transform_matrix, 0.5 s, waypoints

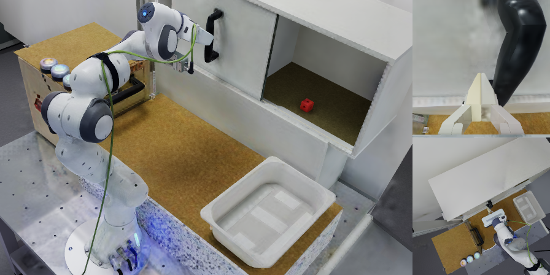R 540 126 614, 85 0 -53, -1 -100 -1, 0. Camera -610 -876 1437, 58 48 -66, 68 -73 6
matrix: 0.527 -0.010 0.850 0.540 -0.016 -1.000 -0.002 0.126 0.850 -0.012 -0.527 0.614; gripper: 0.000

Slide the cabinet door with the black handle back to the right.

matrix: 0.529 0.003 0.849 0.538 -0.002 -1.000 0.005 0.066 0.849 -0.004 -0.529 0.611
